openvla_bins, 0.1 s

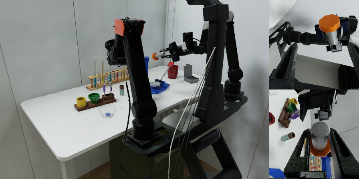R 150 -192 1096, -92 21 -34, -23 -97 2, 24. L 38 -157 1083, 79 -8 61, 2 -99 -15, 67. Camera 501, 0 -92 -39

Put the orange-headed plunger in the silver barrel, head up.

128 127 126 133 126 130 32 132 124 129 126 133 123 178
